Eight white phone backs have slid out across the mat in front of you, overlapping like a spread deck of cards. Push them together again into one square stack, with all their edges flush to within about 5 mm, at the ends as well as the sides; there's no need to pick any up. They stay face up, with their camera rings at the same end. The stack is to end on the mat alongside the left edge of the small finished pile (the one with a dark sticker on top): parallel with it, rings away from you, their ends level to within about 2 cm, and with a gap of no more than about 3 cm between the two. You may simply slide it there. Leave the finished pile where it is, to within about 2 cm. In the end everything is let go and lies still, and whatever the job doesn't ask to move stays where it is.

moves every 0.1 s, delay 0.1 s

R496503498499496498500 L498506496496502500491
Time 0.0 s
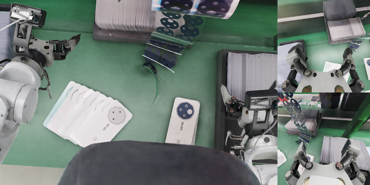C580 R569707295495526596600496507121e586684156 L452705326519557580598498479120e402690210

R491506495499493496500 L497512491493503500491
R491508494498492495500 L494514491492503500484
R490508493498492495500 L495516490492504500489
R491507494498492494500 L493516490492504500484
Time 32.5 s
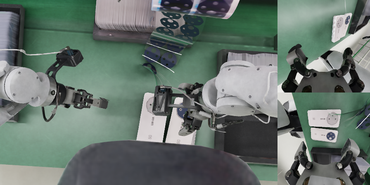C580 R530732275463593491510514599120e600614259 L472736283557582496581444481120e382664232

done
